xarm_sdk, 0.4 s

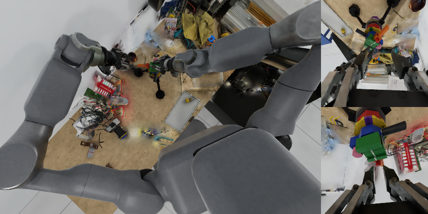R 483 8 258, 49 46 -74, -71 71 -3, 20. L 504 101 335, 0 -52 -85, 100 7 -4, 49. Camera 172 95 1094, 11 -5 -99, -39 -92 0
right.set_servo_cartesian([482.8, 7.7, 258.4, -177.9, 42.2, -133.5])
right.set_gripper_position(189)
left.set_servo_cartesian([504.4, 101.3, 335.3, -177.1, 31.5, 95.5])
left.set_gripper_position(467)

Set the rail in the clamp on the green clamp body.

right.set_servo_cartesian([453.5, -23.4, 301.3, -176.2, 36.2, -129.8])
right.set_gripper_position(848)
left.set_servo_cartesian([490.3, 112.6, 333.2, -169.3, 36.4, 106.5])
left.set_gripper_position(465)
